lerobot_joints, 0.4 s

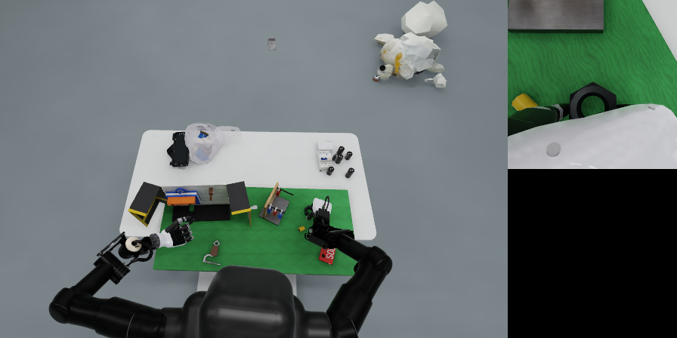R joints 67 -35 -14 77 -55 -15 -44, 474 -272 63, 21 46 -86, 91 -41 0, 45, tips -56 107 187, -62 174 204, -63 120 151, -83 124 141, -103 129 132. L joints -25 61 -30 -91 -47 0 29, 377 240 196, 78 -60 17, 10 -15 -98, 38, tips 36 110 188, 38 183 198, 43 126 147, 64 131 139, 85 135 132. Camera 34 -18 1286, 47 1 -88, 4 -100 1
{"right_j1.pos": 66.5, "right_j2.pos": -35.2, "right_j3.pos": -14.1, "right_j4.pos": 77.1, "right_j5.pos": -54.7, "right_j6.pos": -14.8, "right_j7.pos": -44.2, "right_grip.pos": 49, "right_thumb_x.pos": -56.5, "right_thumb_y.pos": 107.0, "right_thumb_z.pos": 187.4, "right_index_x.pos": -62.0, "right_index_y.pos": 174.0, "right_index_z.pos": 203.7, "right_middle_x.pos": -63.1, "right_middle_y.pos": 119.7, "right_middle_z.pos": 150.6, "right_ring_x.pos": -83.2, "right_ring_y.pos": 124.5, "right_ring_z.pos": 140.8, "right_little_x.pos": -103.4, "right_little_y.pos": 129.3, "right_little_z.pos": 131.8, "left_j1.pos": -24.7, "left_j2.pos": 60.8, "left_j3.pos": -29.6, "left_j4.pos": -91.1, "left_j5.pos": -47.1, "left_j6.pos": -0.3, "left_j7.pos": 28.6, "left_grip.pos": 41, "left_thumb_x.pos": 35.6, "left_thumb_y.pos": 110.0, "left_thumb_z.pos": 187.9, "left_index_x.pos": 38.2, "left_index_y.pos": 182.9, "left_index_z.pos": 198.2, "left_middle_x.pos": 43.0, "left_middle_y.pos": 126.4, "left_middle_z.pos": 146.6, "left_ring_x.pos": 64.4, "left_ring_y.pos": 131.3, "left_ring_z.pos": 139.4, "left_little_x.pos": 85.4, "left_little_y.pos": 134.8, "left_little_z.pos": 132.2}

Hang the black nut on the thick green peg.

{"right_j1.pos": 69.1, "right_j2.pos": -48.9, "right_j3.pos": -14.6, "right_j4.pos": 90.7, "right_j5.pos": -42.1, "right_j6.pos": -14.4, "right_j7.pos": -29.3, "right_grip.pos": 0, "right_thumb_x.pos": -56.5, "right_thumb_y.pos": 107.0, "right_thumb_z.pos": 187.4, "right_index_x.pos": -62.0, "right_index_y.pos": 173.6, "right_index_z.pos": 203.7, "right_middle_x.pos": -63.1, "right_middle_y.pos": 119.7, "right_middle_z.pos": 150.6, "right_ring_x.pos": -83.2, "right_ring_y.pos": 124.5, "right_ring_z.pos": 140.8, "right_little_x.pos": -103.4, "right_little_y.pos": 129.3, "right_little_z.pos": 131.8, "left_j1.pos": -26.6, "left_j2.pos": 50.7, "left_j3.pos": -26.2, "left_j4.pos": -91.4, "left_j5.pos": -46.2, "left_j6.pos": -2.6, "left_j7.pos": 38.2, "left_grip.pos": 61, "left_thumb_x.pos": 35.3, "left_thumb_y.pos": 106.4, "left_thumb_z.pos": 187.9, "left_index_x.pos": 37.7, "left_index_y.pos": 187.6, "left_index_z.pos": 197.8, "left_middle_x.pos": 42.9, "left_middle_y.pos": 126.4, "left_middle_z.pos": 146.4, "left_ring_x.pos": 64.4, "left_ring_y.pos": 131.3, "left_ring_z.pos": 139.4, "left_little_x.pos": 85.4, "left_little_y.pos": 134.8, "left_little_z.pos": 132.2}
